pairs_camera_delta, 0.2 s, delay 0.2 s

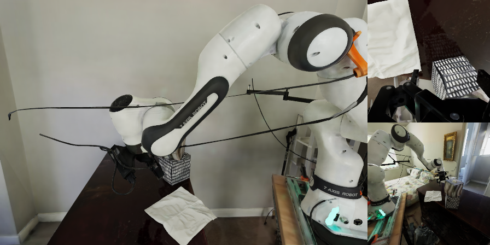R -118 192 710, 15 71 69, -63 -47 62, 88. Camera 507, 5 -96 -26

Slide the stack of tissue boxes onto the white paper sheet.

done
